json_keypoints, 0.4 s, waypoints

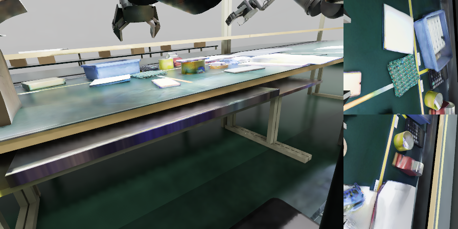R 459 -328 187, 78 22 -59, 27 -96 0, 107. L 341 199 158, 70 -15 -70, -19 -98 2, 90. Camera -246 418 126, 82 -44 -35, -50 -86 -9
{"right": {"points": [366.0, -354.5, 257.8, 442.4, -267.5, 187.1, 476.2, -389.5, 186.8]}, "left": {"points": [256.9, 216.9, 241.7, 330.0, 144.8, 158.6, 351.2, 253.1, 156.6]}}

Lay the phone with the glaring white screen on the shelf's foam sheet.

{"left": {"points": [275.2, 173.2, 208.4, 297.5, 113.0, 93.2, 319.2, 220.3, 93.4]}}
